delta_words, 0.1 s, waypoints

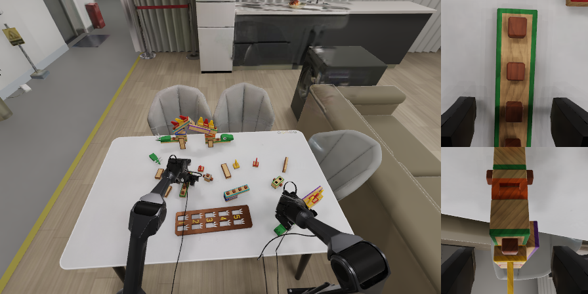R 349 775 397, 58 71 38, -55 0 84, 60. L -180 885 584, 4 97 25, 99 0 -13, 60. Camera 907, 0 72 69, 100 0 0

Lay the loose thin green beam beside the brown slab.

R right 1 up 1 near 1 tipaway 0 open 1 L down 4 away 4 tipaway 1
